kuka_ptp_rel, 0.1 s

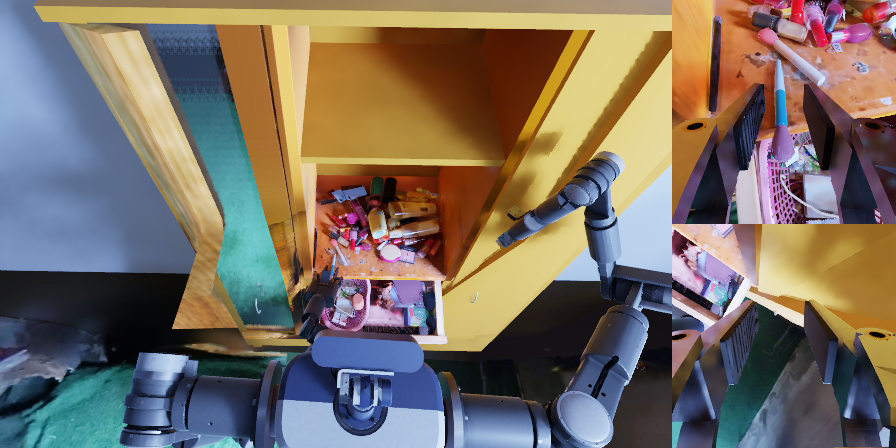R joints -10 51 63 -103 75 136 8, 472 -386 342, 29 2 -96, 59 -79 16, 34. L joints 77 103 126 102 -154 70 -25, 499 86 41, 81 -13 -57, -15 -99 1, 29. Camera -128 37 1254, 56 3 -83, 7 -100 1

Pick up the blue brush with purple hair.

R: GRIP(35.9)
L: PTP_REL {A1 0.07, A2 -0.36, A3 0.01, A4 -0.32, A5 -0.15, A6 -0.55, A7 -0.27}
L: GRIP(30.1)
